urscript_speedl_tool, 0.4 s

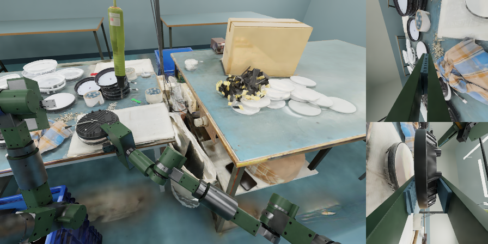R -274 425 463, -74 0 68, 0 -100 0, 28. L -492 366 525, -27 57 78, 19 82 -54, 0. Base. Head 0 40. Camera 522, 0 64 77, 100 0 0

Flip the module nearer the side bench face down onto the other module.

speedl(in_tool([-0.003, -0.054, 0.002, 0.01, 0.00, 0.00]), a=5) # right
rq_move(255) # right
speedl(in_tool([0.000, 0.000, 0.000, 0.00, 0.00, 0.00]), a=5) # left
rq_move(255) # left
set_base([0.000, 0.000, 0.000])
set_head([0.00, 0.00])
